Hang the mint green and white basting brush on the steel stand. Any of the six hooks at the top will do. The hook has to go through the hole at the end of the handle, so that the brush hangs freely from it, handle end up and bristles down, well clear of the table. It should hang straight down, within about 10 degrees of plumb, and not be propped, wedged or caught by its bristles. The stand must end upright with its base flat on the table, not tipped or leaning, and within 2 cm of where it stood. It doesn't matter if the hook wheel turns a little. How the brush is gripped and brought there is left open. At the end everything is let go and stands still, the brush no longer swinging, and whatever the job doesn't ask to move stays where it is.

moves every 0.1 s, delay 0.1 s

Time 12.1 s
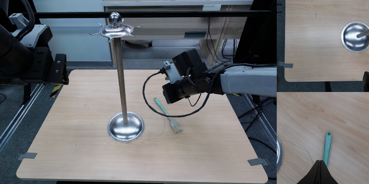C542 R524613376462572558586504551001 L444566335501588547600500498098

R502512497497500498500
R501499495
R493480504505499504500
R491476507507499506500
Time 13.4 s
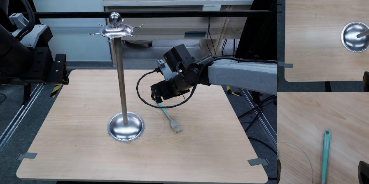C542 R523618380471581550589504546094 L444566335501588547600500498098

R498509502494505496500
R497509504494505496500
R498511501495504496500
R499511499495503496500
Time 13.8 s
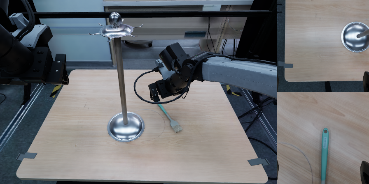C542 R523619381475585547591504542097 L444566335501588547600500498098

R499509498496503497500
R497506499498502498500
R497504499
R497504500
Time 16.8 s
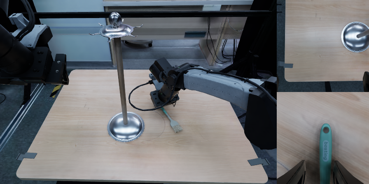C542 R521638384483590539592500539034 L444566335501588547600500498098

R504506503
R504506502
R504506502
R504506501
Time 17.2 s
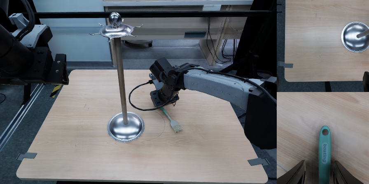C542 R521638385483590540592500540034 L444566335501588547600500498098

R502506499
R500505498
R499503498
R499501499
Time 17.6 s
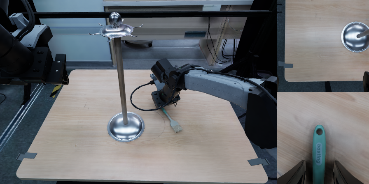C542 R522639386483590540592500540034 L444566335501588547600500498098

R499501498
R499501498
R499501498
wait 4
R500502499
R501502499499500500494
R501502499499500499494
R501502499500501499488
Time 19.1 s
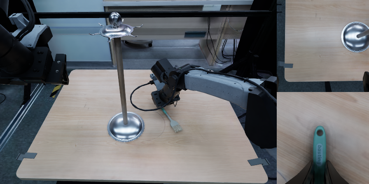C542 R522639386482590540592500540014 L444566335501588547600500498098

R501501499499500499492
R501501499499500499492
R501501499499500499495
R502501499500500499504
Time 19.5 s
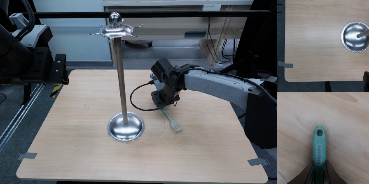C542 R522639386482590539592500540013 L444566335501588547600500498098

R502501499
R502502499
R502502499
R502502499
R501502499
R502501499
R502501499
R502502499
R501497499
R502492499
R502484499
R501476499
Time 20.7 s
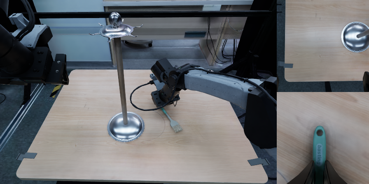C542 R522639386483590539592500540013 L444566335501588547600500498098

R499458497507498505500
R496442498514496510500
R494423495521494516500
R489423502520494515500
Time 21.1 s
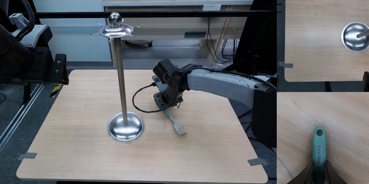C542 R526638380484592537591499541013 L444566335501588547600500498098

R481429514520495515500
R477422514524494518500
R481417499525492519500
R483421497522493517500
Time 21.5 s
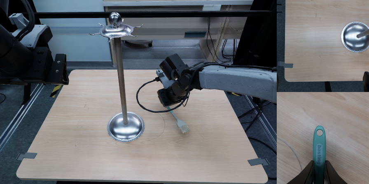C542 R526629378478587544590501543013 L444566335501588547600500498098

R479422507521494517500
R476414506524493519500
R482413490525492520500
R485421489522493517500
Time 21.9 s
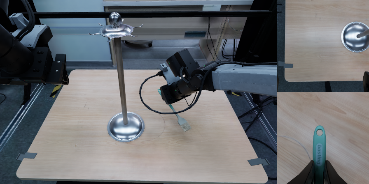C542 R525619376468579552588504547013 L444566335501588547600500498098

R482425498520494516500
R480415498524493518500
R484413483525492519500
R487420483522493517500
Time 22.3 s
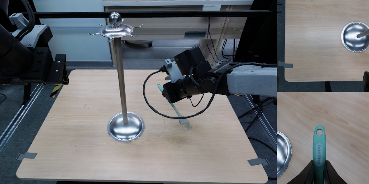C542 R524609371460571558585505552013 L444566335501588547600500498098

R484423493520494516500
R484417491523494519500
R487415477524492520500
R489421477522493518500
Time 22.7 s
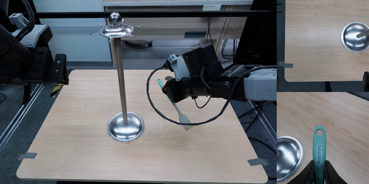C542 R523600365453561563583506556013 L444566335501588547600500498098

R487423488520494516500
R487417486523494518500
R489417473525493520500
R490422474523493518500
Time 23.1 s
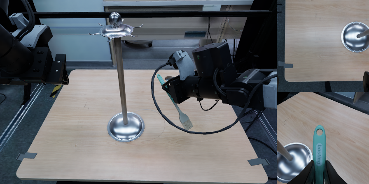C542 R521591359445551566579507561013 L444566335501588547600500498098

R491426484520495517500
R492420484522495519500
R493419474525494521500
R495425476523495519500
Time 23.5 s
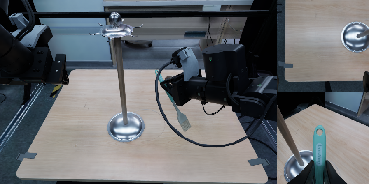C542 R518582353438539568575506566013 L444566335501588547600500498098

R495429484520496517500
R495424483522496519500
R495424479525494521500
R496429480523495520500
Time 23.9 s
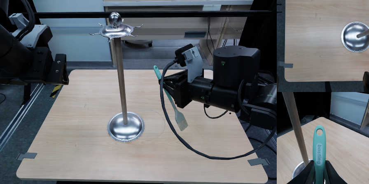C542 R516575347432527568571505570013 L444566335501588547600500498098

R495422480526494522500
R499428486522495520500
R499432487522495519500
R498434488521494519500
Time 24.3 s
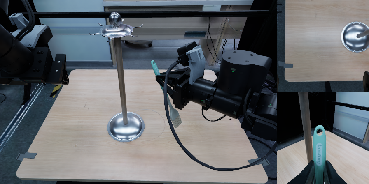C542 R513569345427513567568503573013 L444566335501588547600500498098

R499439489520495518500
R499446490517495516500
R501456491514496513500
R502462492512497511500
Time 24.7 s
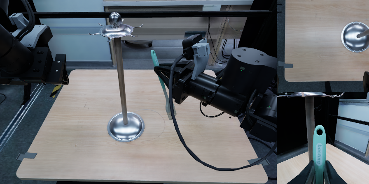C542 R512562344425500566566501575013 L444566335501588547600500498098

R503464492510498510500
R503465492510498509500
R504466492509498508500
R504468492508498508500
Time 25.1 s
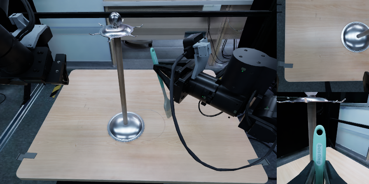C542 R511560344424497565565501576013 L444566335501588547600500498098

R504472493507499507500
R505476494506500506500
R504482496504500504500
R502491497
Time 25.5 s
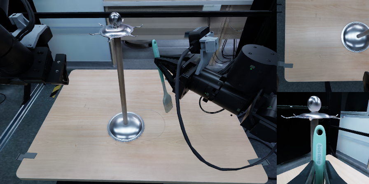C542 R512554343424488564564500577013 L444566335501588547600500498098

hold
R499504501
R499505501
R499504501
R499504501
R499504501
R499504501
R499504501
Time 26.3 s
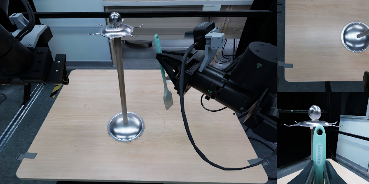C542 R512551342424486563564500577013 L444566335501588547600500498098

R499504500
R499503500
R499502500
hold
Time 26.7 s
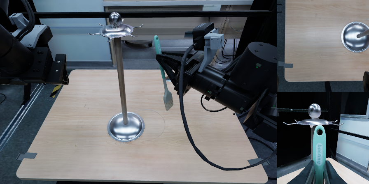C542 R512552342424487563564500577013 L444566335501588547600500498098

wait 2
R494500502
R488498503
R489498504
R487495505
R489492506
R489491507
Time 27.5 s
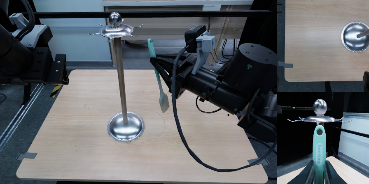C542 R508553342422489562562500578013 L444566335501588547600500498098

R493492506
R494494507
R493494507
R491493507
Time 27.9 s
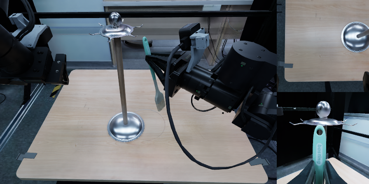C542 R506552342422488562562500578013 L444566335501588547600500498098

R491493507
R494494506
R497494506
R499495506
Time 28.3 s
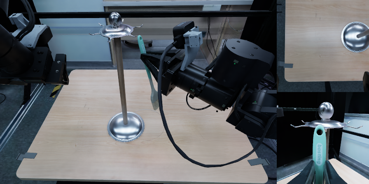C542 R503552342422488562562500579013 L444566335501588547600500498098

R499495506
R499495505
R499495505
R500496504
R500497503
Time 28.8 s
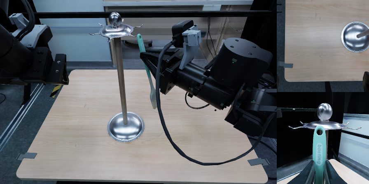C542 R503551343423488562563500578013 L444566335501588547600500498098

R500498501
hold
hold
hold
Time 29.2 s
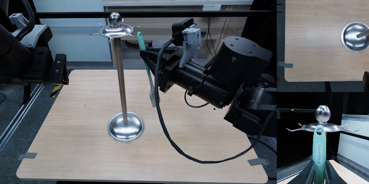C542 R503551344424487563564500577013 L444566335501588547600500498098

R500501502
R500502504
R500502504
R501500503
R501498501
R501498500
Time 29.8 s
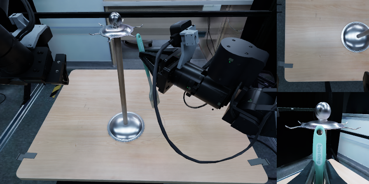C542 R503552344424488563564500577013 L444566335501588547600500498098

R501498500
R501498500
R501498500
R501498501
R501498501
R501498500
R501498500
hold
hold
R501498500
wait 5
R499500501
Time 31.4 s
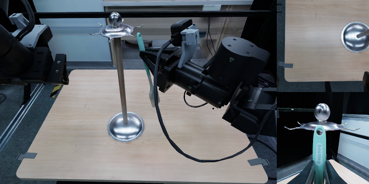C542 R503551345423488563564500577013 L444566335501588547600500498098

R498500503
R498500503
R498501503
R497503502
R497505502
R497505502
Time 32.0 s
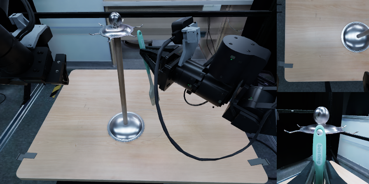C542 R503550345424487563564500577013 L444566335501588547600500498098

R497504502
R498504501
R499502501
hold
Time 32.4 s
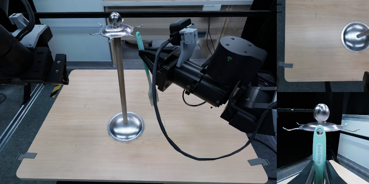C542 R502551345424487563564500577013 L444566335501588547600500498098

hold
R499502501
R497503502
R496504503501500501500
R495504504
R495503504504500505500
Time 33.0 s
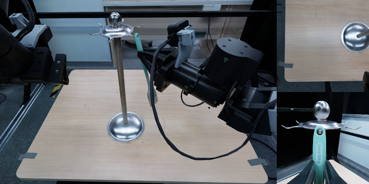C542 R501552346424487563564500577013 L444566335501588547600500498098

R494502505506500507500
R496501503505500507500
R497500503507500509500
R497501503509500511500
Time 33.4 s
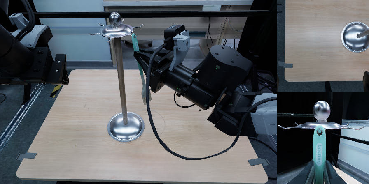C542 R499553348424480562564500577013 L444566335501588547600500498098

R498502502507500509500
R499501501507500509500
R501501500507500508500
R501501500506500506500
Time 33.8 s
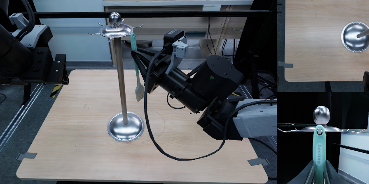C542 R498553349427468560564500577013 L444566335501588547600500498098

R501502500503500504500
R502500499
R502501499
R501503500
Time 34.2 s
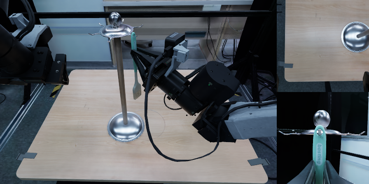C542 R498553349428462559564500577013 L444566335501588547600500498098

R501503500
R501503500
R501503500
R501503500
R501503499
R501503500
R501503500
R500503500
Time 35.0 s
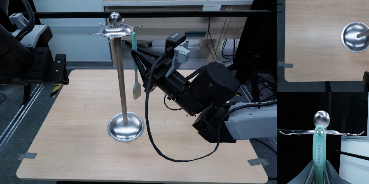C542 R498553349429461559564500577013 L444566335501588547600500498098

R500503501
R500502501
hold
hold
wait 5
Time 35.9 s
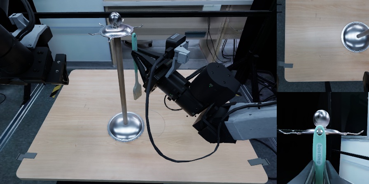C542 R498553349429462559564500577013 L444566335501588547600500498098

hold
hold
hold
hold
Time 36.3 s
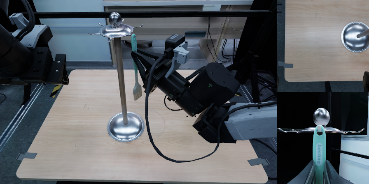C542 R498554349428462559564500577013 L444566335501588547600500498098

R500499499500500500514
R500499500500500500511
R500499499501500500507
hold
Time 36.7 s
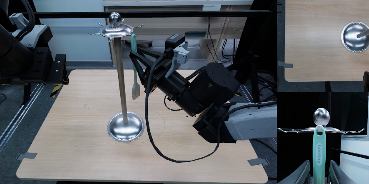C542 R498554349428462559564500577024 L444566335501588547600500498098

hold
hold
R505500496500500500514
R510501492500500500514
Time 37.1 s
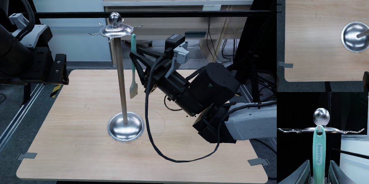C542 R498554349428463559564500577027 L444566335501588547600500498098

R519500484501500500508
R525492479503500503500
R527484477504500505500
R522480481505500505500
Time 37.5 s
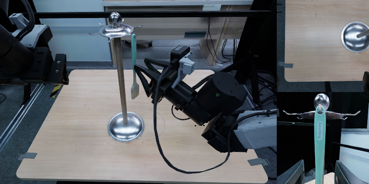C542 R502560345427468560564500577037 L444566335501588547600500498098

R518483484504500505500
R515486487504500504500
R513489488503500503500
R512488489503500503500
